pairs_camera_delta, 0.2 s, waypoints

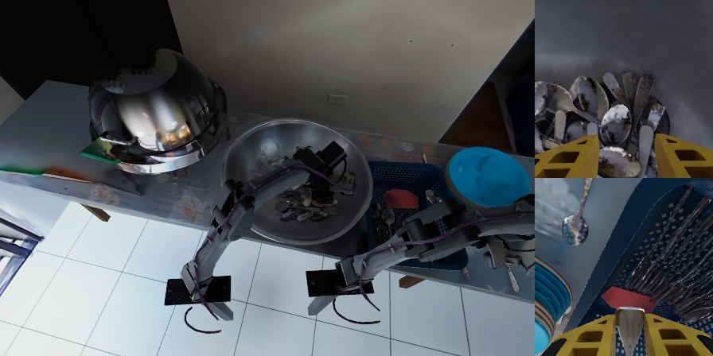R 594 166 817, -2 27 96, -93 36 -12, 14. L 209 55 924, 43 42 80, -12 90 -41, 31. Camera 961, -2 -54 -84

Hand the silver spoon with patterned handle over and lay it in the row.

R: position x=+32 y=+30 z=+2 rotation rx=+1.2 ry=+3.5 rz=+9.1 grip=-14 | L: position x=-14 y=+7 z=+9 rotation rx=-1.8 ry=-2.2 rz=+3.1 grip=+1
